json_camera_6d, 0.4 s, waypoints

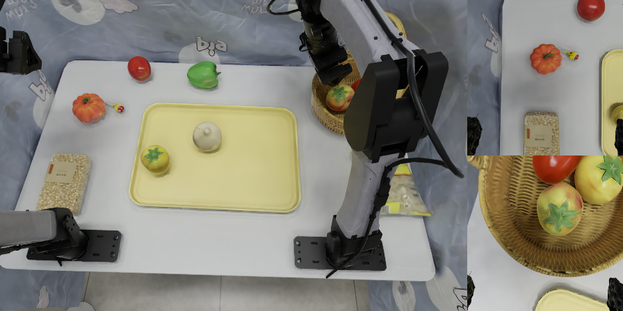R 220 -210 708, 37 27 89, 27 89 -37, 94. L -396 -166 529, 0 -4 100, 100 5 0, 94. Camera 724, 0 -43 -90
{"right": {"position": [0.220, -0.210, 0.708], "rotation": [0.891, -0.376, -0.254, 0.268, 0.888, -0.374], "gripper": 0.094}, "left": {"position": [-0.396, -0.166, 0.529], "rotation": [0.049, -0.998, -0.040, 0.999, 0.049, 0.004], "gripper": 0.094}}

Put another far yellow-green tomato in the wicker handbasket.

{"right": {"position": [0.221, -0.200, 0.715], "rotation": [0.881, -0.398, -0.257, 0.267, 0.865, -0.425], "gripper": 0.094}, "left": {"position": [-0.396, -0.166, 0.528], "rotation": [0.049, -0.998, -0.041, 0.999, 0.049, 0.003], "gripper": 0.094}}
